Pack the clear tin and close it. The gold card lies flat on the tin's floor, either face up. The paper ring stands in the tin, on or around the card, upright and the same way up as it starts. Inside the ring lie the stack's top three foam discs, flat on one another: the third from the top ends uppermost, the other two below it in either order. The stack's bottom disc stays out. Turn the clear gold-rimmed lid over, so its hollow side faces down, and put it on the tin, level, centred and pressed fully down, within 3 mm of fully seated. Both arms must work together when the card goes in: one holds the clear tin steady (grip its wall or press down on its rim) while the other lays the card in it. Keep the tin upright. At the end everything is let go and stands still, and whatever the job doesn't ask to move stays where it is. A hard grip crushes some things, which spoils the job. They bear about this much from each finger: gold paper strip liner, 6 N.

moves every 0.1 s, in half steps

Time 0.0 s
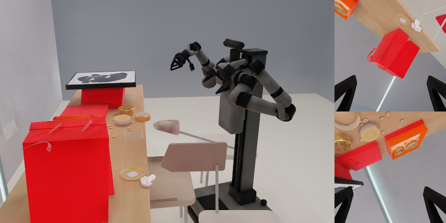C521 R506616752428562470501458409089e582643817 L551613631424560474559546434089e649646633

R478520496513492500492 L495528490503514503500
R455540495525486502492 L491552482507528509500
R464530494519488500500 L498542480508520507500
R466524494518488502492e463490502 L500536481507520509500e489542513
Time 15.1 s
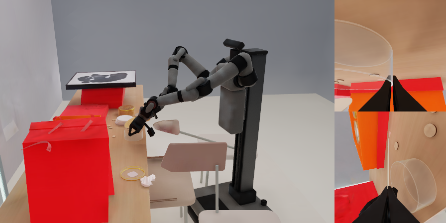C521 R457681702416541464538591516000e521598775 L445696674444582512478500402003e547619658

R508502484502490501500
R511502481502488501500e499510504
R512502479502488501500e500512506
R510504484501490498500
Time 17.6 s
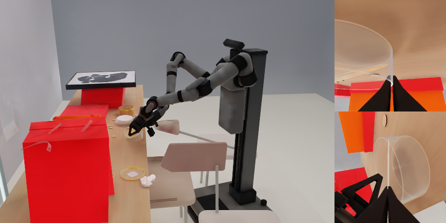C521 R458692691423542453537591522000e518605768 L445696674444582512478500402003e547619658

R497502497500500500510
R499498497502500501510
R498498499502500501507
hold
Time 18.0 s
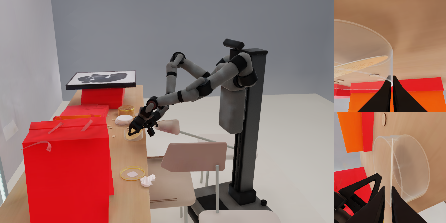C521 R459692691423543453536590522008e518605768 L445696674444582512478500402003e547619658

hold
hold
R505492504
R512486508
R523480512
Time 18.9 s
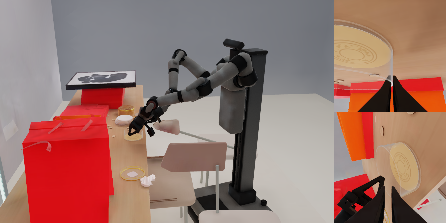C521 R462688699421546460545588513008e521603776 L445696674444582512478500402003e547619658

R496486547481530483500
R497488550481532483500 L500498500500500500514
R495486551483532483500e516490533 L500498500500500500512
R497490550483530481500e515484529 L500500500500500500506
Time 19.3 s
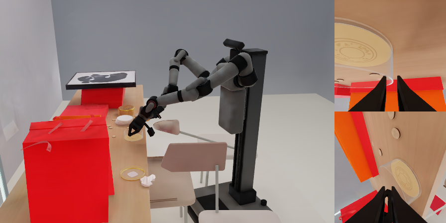C521 R462686709420553471557582492008e524603785 L445696674444582512478500402013e547619658

R494484549483530483500
R491484550480532484500 L506490500
R496490554483532483500 L509480499
R497488552483532481500e520494533 L515456482
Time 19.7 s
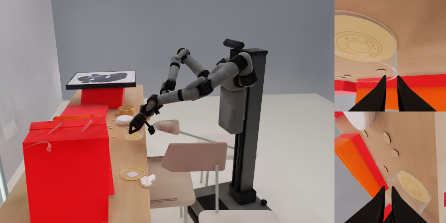C521 R462684719423561482563571469008e527603792 L446692677444581515477502403013e548618656

R495486551483532483500e520492528 L525444460
R494488530488518492500 L516462459494496498500
R497492527490516492500 L516472448502502501511
R501496534488522485500 L524474445513510500511
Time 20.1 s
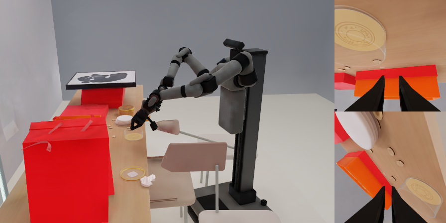C521 R461683726426566488563562454008e530602796 L450684672445581519474505403020e552612648

R496494535489522488500 L522476444511510500507
R495494532491520490500 L518474426506506502513
R498496537489522488500 L519472433511510504512e527504459
R497498539488522487500 L519474433511510504506e525508460
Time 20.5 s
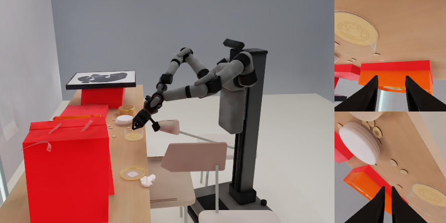C521 R461682732431572493561553441008e533603800 L454678660445578530466512407035e557612641

R494498540489522490508 L524482426513508500500
R496502541489522488508 L533486431508500503500
R497502527493514491505 L529504455
R496498511496506499500 L514514477e514522484
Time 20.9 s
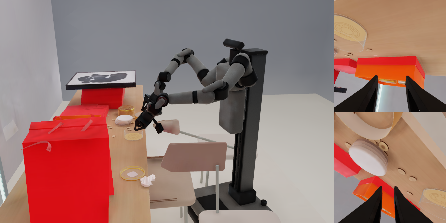C521 R460682738434575496557546432015e535605803 L458675648443575533466515407035e564617632

L503506499e504518495
L502504507
L502504501
L503504499
L503504499
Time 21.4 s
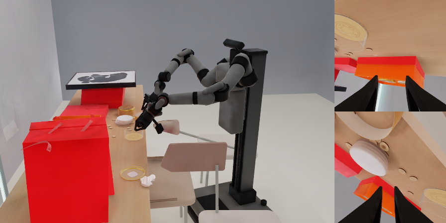C521 R460682738434575496557546431015e535605803 L458675649443575533466516407035e564618631

L503504499
hold
hold
hold
R501504515498508495500 L504494489503498503500
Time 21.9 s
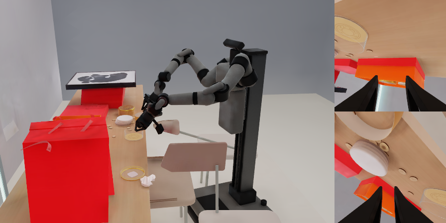C521 R461682739435576496556545430015e535605803 L459675649444575534466516407035e564619631

R499502515498508495500 L504494489
R497500508 L502496488
L498496493
L496496499
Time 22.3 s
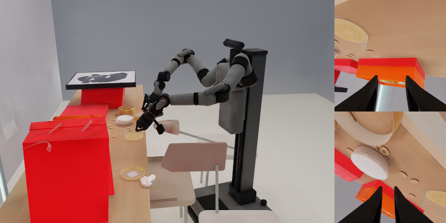C521 R461683740436577497555543429015e536606804 L460675648443575534466516407035e565619630

L496496499
L496494499
L497496497
L499498497
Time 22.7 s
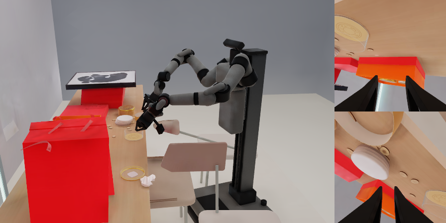C521 R461683740436577497555543429015e536606804 L459675649443574534466516407035e565619630

hold
hold
hold
R500504523492510493500 L502498494
R500504523492510493500 L502498494
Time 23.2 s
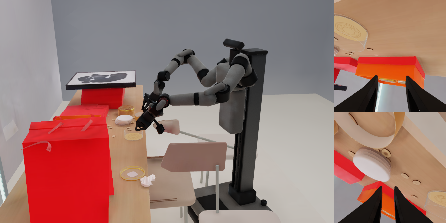C521 R460683742437578498553541426015e536606804 L459675648443574534466516407035e566619630

R498502512495506496500 L501498496
R503502497
R503502497
R503502497
R503502497
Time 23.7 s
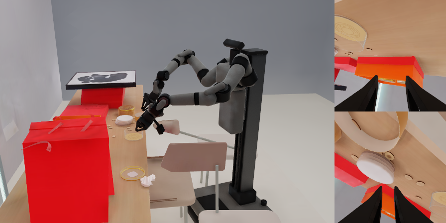C521 R460683743438579498552539424015e537607805 L459675647442574534466516407035e566619630

hold
hold
hold
R498504516496508494500 L501498498
R498504516496508494500
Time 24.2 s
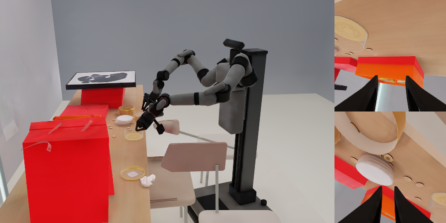C521 R460683744440580498552537423015e537607806 L460675647442574534466516407035e566619630

R499502508
hold
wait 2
R502502513495508496500 L501500498
R500502513497508497500
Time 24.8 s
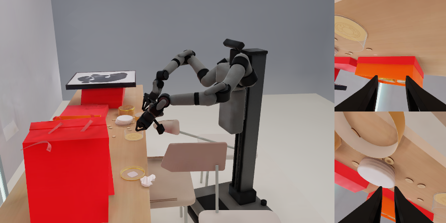C521 R461684746442581498550534421015e538608806 L460674647442574534466516407035e566619630

R497500509
R499498504
R499498504
R499500504
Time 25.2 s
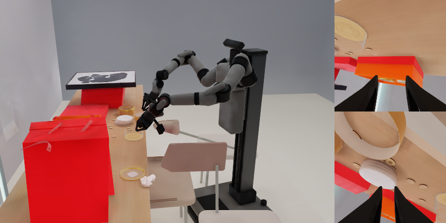C521 R460684746442581498550534420015e538608807 L460674647442574534466516407035e566619629

R497500503
hold
hold
R500504525494512492500
R499510546488524485500
